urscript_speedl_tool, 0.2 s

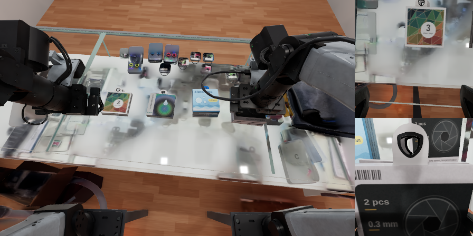R 206 438 252, 2 99 14, 100 0 -9, 89. L -257 396 240, 1 93 36, 100 0 -2, 98. Camera 559, 0 89 46, 100 0 0

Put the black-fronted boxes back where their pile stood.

speedl(in_tool([0.181, 0.112, 0.137, -0.05, -0.09, 0.01]), a=5) # right
rq_move(33) # right
speedl(in_tool([0.000, 0.000, 0.000, 0.00, 0.00, 0.00]), a=5) # left
rq_move(0) # left
